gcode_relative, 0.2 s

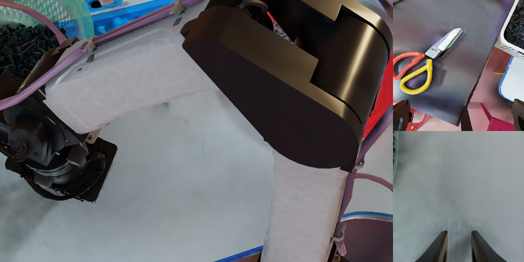R 291 -197 20, 18 -34 -92, -92 -39 -4, 20. L 270 271 312, 47 0 -88, 1 -100 1, 90. Camera -16 97 765, 27 -49 -83, -74 -66 15

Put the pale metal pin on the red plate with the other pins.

T1 G91 G1 X0.0 Y-0.4 Z-0.2 A0.0 B0.1 C0.1 S21.4
